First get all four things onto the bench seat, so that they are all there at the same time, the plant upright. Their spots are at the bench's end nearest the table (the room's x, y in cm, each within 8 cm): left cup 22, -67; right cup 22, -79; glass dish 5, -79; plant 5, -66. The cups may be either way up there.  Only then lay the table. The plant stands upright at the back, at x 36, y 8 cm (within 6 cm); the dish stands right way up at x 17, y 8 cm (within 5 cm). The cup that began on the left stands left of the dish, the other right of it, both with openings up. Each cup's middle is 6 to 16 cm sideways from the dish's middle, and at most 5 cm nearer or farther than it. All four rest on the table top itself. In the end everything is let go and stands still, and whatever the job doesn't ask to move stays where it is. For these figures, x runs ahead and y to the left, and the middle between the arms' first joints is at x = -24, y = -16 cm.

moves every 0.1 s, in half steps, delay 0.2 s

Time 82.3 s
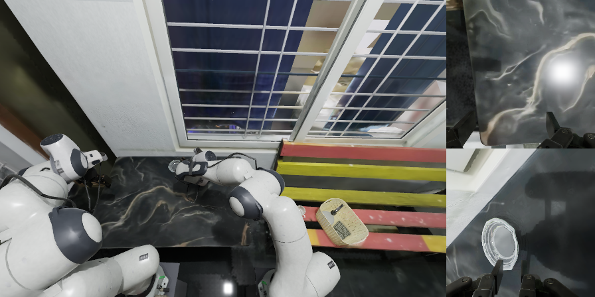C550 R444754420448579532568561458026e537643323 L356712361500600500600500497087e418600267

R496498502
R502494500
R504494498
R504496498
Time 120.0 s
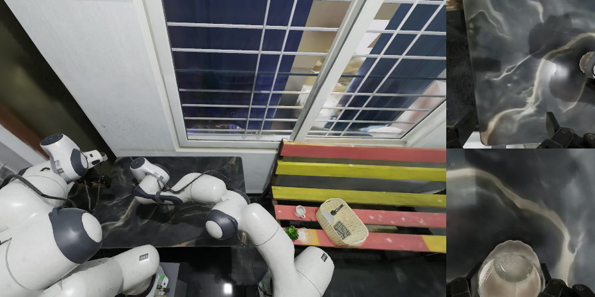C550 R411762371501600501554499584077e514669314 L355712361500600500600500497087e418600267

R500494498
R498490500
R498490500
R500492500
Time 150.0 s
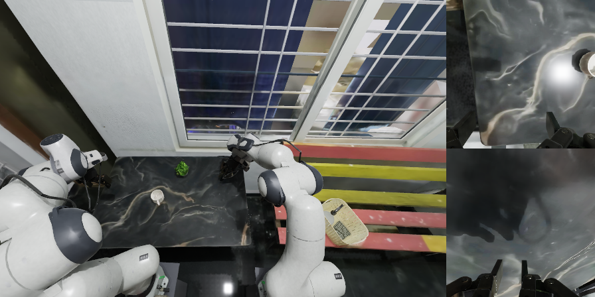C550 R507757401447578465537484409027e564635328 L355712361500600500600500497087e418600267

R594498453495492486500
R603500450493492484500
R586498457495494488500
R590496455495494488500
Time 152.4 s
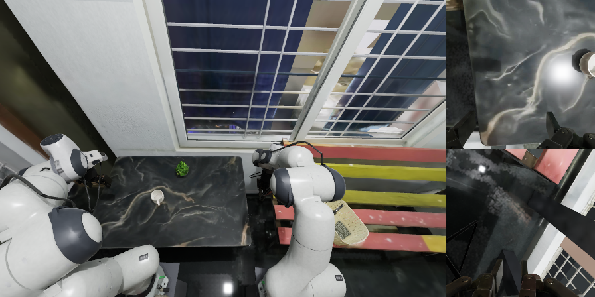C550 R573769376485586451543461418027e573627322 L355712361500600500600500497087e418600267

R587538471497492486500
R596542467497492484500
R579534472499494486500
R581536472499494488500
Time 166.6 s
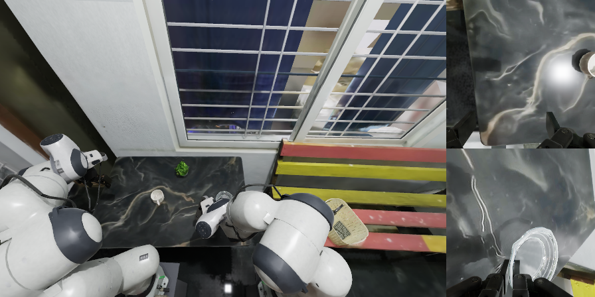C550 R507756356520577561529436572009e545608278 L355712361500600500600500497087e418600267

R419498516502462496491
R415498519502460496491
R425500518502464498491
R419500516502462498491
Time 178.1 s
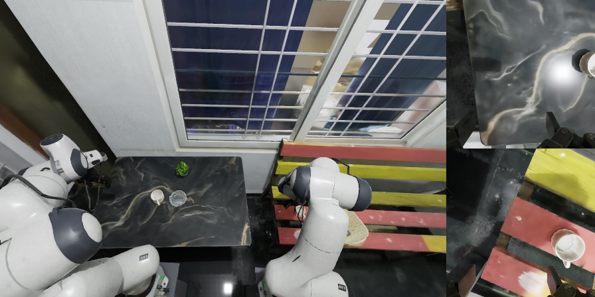C550 R625788369499600496593502537088e589626319 L355712361500600500600500497087e418600267

R588552535508498498500
R588558535508498498500
R594564535508498498500
R582556534508498498500
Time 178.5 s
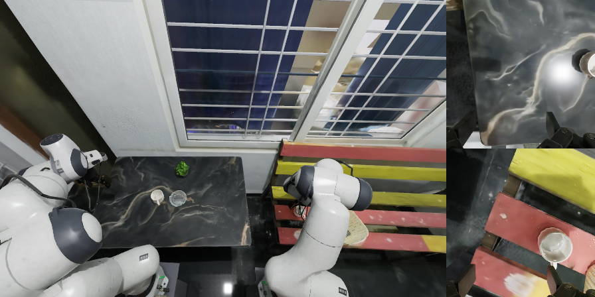C550 R635795370499600496593503537088e597633323 L355712361500600500600500497087e418600267

R578560532508498498500
R568558530508496496500
R560556531508496496500
R556550529508496496500
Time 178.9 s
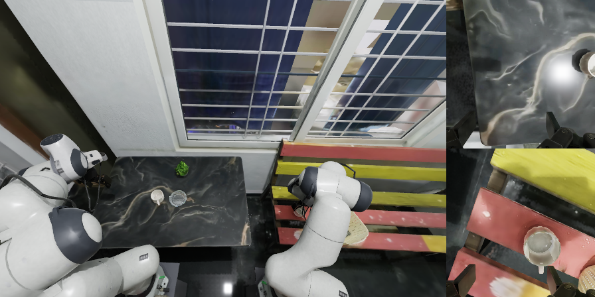C550 R644803371498600497593503536088e603641326 L355712361500600500600500497087e418600267

R552544527508496496500
R547534525508496496500
R543528524508496496500
R539524522506496496500
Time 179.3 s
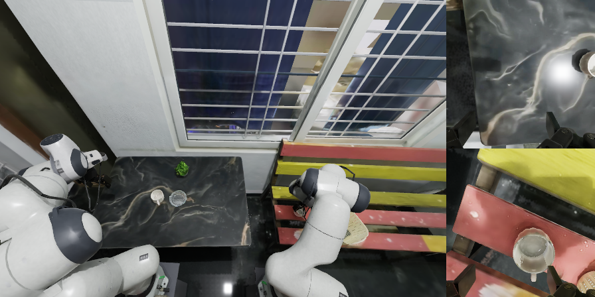C550 R647808372498600497593503535088e606646328 L355712361500600500600500497087e418600267

R537522522506494496500
R537522520506494496500
R537524520506494496500
R537522518506496496500
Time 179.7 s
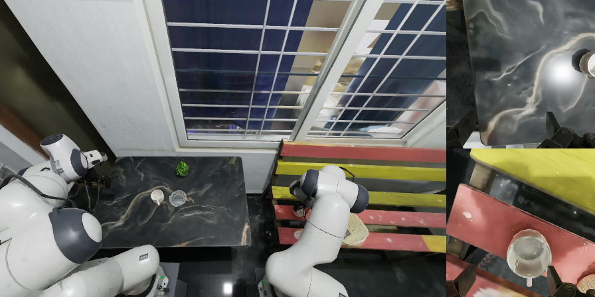C550 R648811373498600497593503535088e608649329 L355712361500600500600500497087e418600267

R535518518506496496500
R533512516508496496500
R529508516508496496500
R529504516508496496500
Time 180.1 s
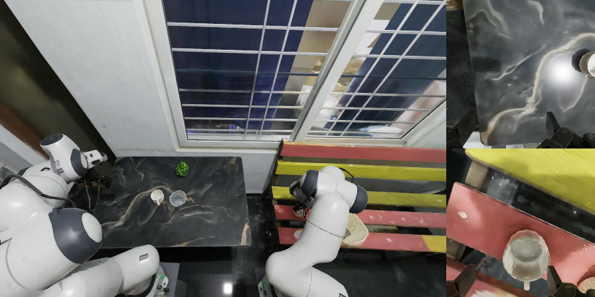C550 R649814373498600497593503535088e609651329 L355712361500600500600500497087e418600267

R529504516506494496500
R529504516506494496500
R525504513506496496500
R519504509
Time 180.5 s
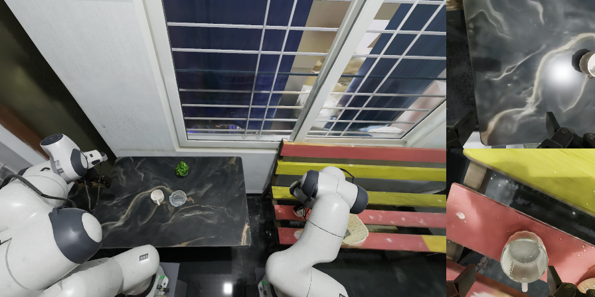C550 R650814374498600498593502536088e609652329 L355712361500600500600500497087e418600267

R508504504
hold
hold
R496498502
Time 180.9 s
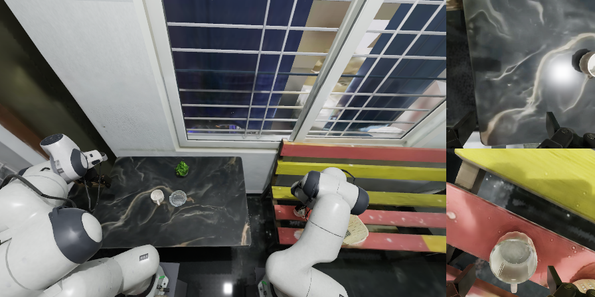C550 R653815375500600500593500537088e611653329 L355712361500600500600500497087e418600267

hold
hold
hold
hold
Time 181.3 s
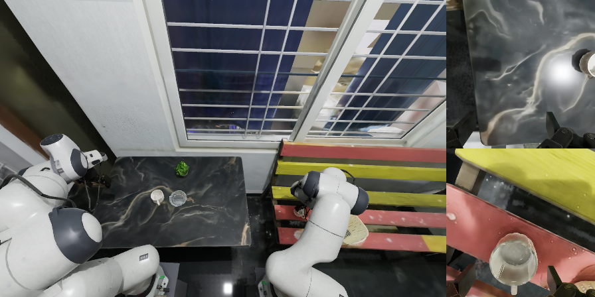C550 R653815375500600500593500538088e611654329 L355712361500600500600500497087e418600267

R500506498
R502512498
R502528496
R504540498
R504540500
R504540502
R504536504
R504530504
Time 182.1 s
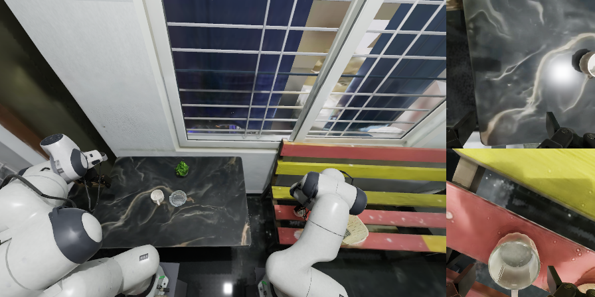C550 R653819374500600500593500538088e611656330 L355712361500600500600500497087e418600267

R504528504
R504522504
R504520504
R504522502
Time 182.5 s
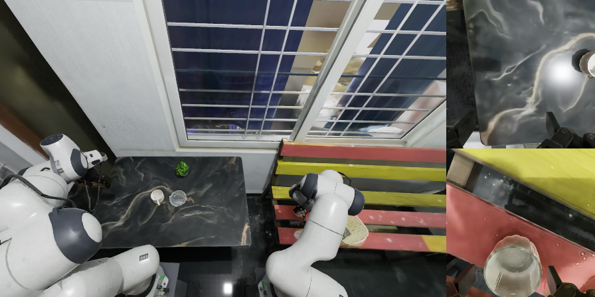C550 R653823374500600500593500538088e612660331 L355712361500600500600500497087e418600267

R502520502
R502516502
R502512502
R502508502
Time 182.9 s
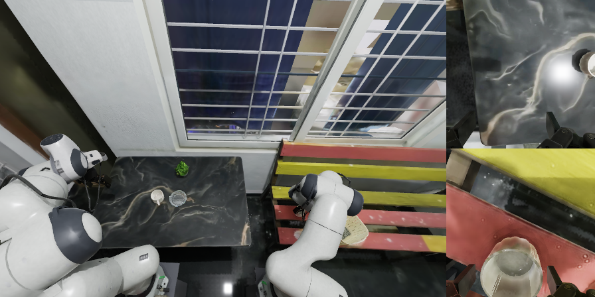C550 R653825374500600500593500538088e613662331 L355712361500600500600500497087e418600267

R502506502
R502504502
hold
R502502500500500500460
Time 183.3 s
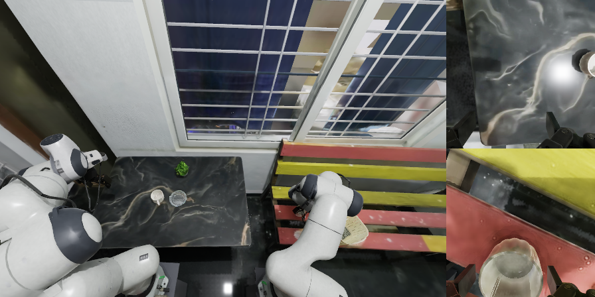C550 R653826375500600500593500538088e613663331 L355712361500600500600500497087e418600267

R500500500498500500460
R500500500498500500460
R498500500498502500460
R498500498498502500460
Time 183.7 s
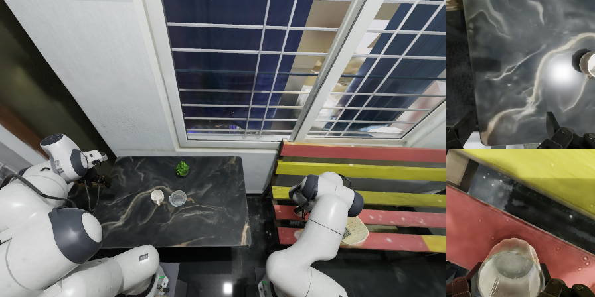C550 R654826375500600500592500538071e614663331 L355712361500600500600500497087e418600267

R498500498498502500460
hold
hold
hold
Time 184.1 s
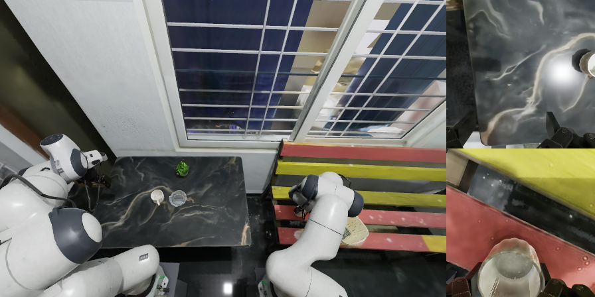C550 R654826375500600500593500537071e614663331 L355712361500600500600500497087e418600267

hold
hold
hold
hold
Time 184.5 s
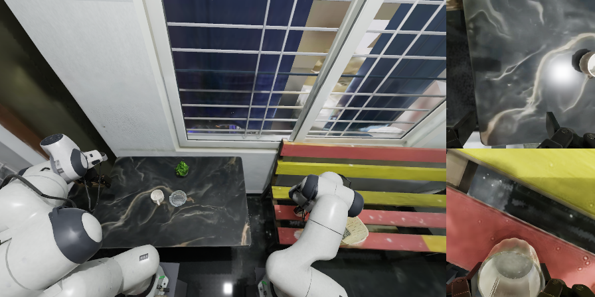C550 R654826375500600500593500537071e614663331 L355712361500600500600500497087e418600267

hold
hold
hold
hold
hold
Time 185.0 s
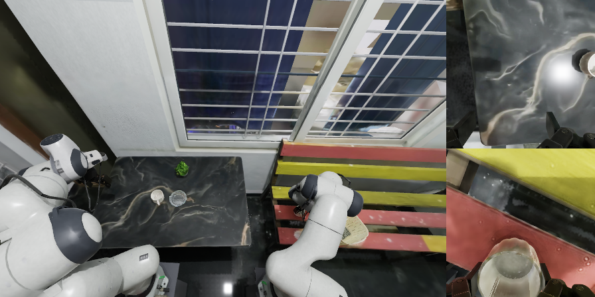C550 R653826375500600500593500537071e613663331 L355712361500600500600500497087e418600267

hold
R502484498
R500466498
R490424497
R480384499502498500490
R450350497
R449368491
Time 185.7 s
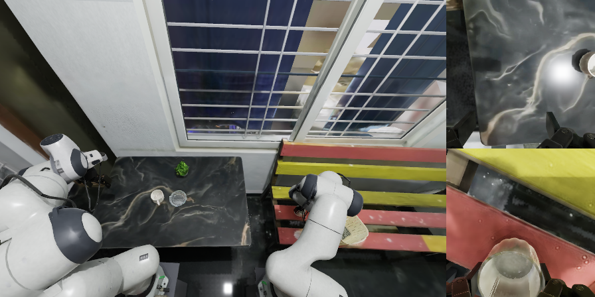C550 R654824375500600499593500537071e612661331 L355712361500600500600500497087e418600267

R429362482500496502490
R409370475498494500490
R388370474498492500490
R368370473500490500490
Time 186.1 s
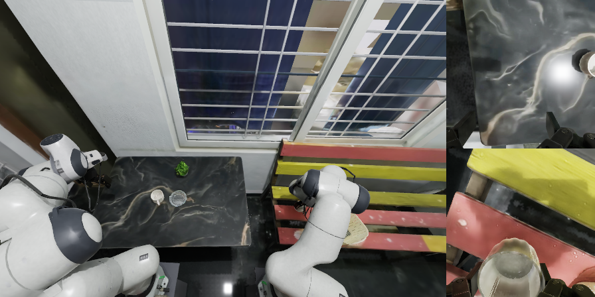C550 R648808377500600500592500538071e607647328 L355712361500600500600500497087e418600267

R397400476500492500490
R394402474502492500490e427404446
R408414473502494500490
R411420475
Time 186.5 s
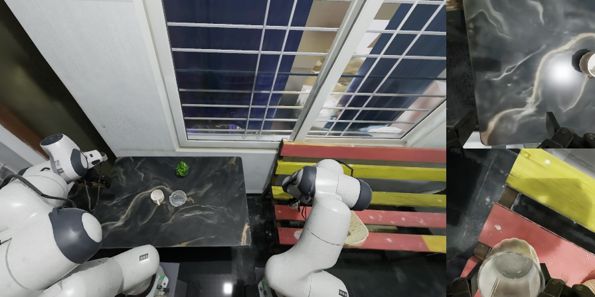C550 R632794377500600499591501542071e597634323 L355712361500600500600500497087e418600267

R407422479502496500490
R425434482
R427434484502494500490
R425434484504494500490
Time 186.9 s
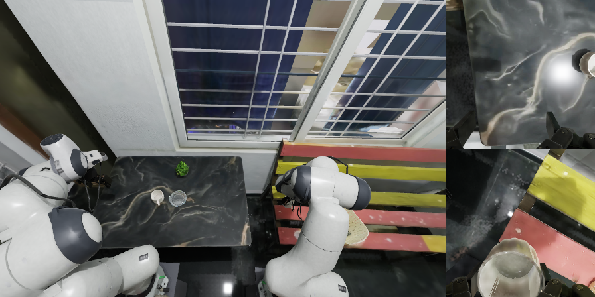C550 R617785375500600498590501545071e588625319 L355712361500600500600500497087e418600267

R419432482504494500490
R431440484504494502490
R427438482504494502490
R425438484504494502490
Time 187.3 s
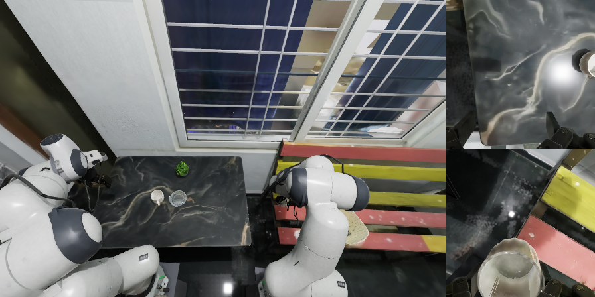C550 R606780375500600498588501547071e582620314 L355712361500600500600500497087e418600267

R419434484502494500490
R431442486504494500490
R427440486504494500490
R423440484504494502490
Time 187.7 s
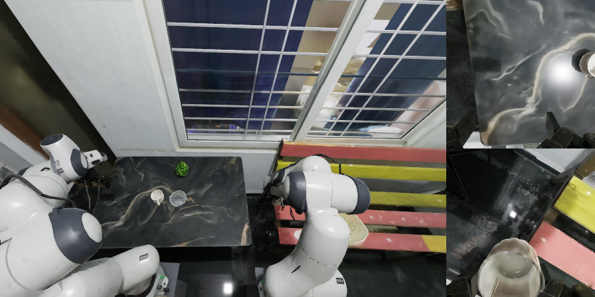C550 R597775375500600498587501549071e578616310 L355712361500600500600500497087e418600267

R417438482504494502490
R431444486504494502490
R429442486504494502490
R427442486504494502490
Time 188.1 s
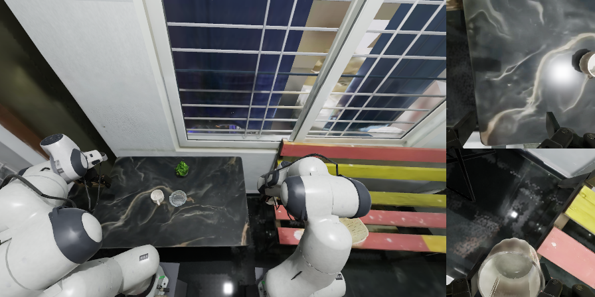C550 R586770374500600498586501551071e574613305 L355712361500600500600500497087e418600267

R419440486504494502490
R431446488504494502490
R425448488506494502490
R419450486506492502490
